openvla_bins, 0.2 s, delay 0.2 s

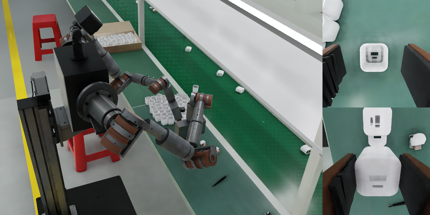R 140 181 1873, -2 79 61, 93 -21 31, 34. L 101 71 2129, 30 75 59, 21 55 -81, 48. Camera 1342, 0 -83 -56

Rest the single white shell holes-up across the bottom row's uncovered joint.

128 129 129 128 128 128 102 128 129 129 128 128 128 172
